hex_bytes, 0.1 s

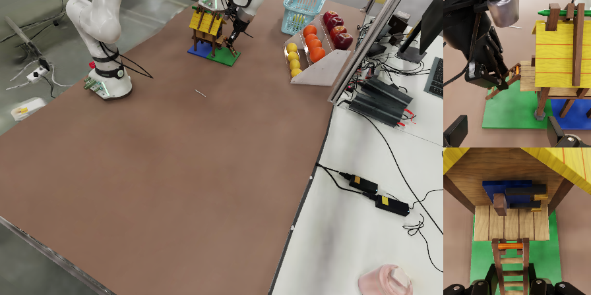R 99 769 1270, -31 94 15, 41 -1 91, 35. L 131 686 1399, -31 65 -69, -91 0 41, 89. Camera 862, 5 82 58, 100 -6 0

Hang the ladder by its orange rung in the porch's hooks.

800800800800800800BB4800800800800800800011
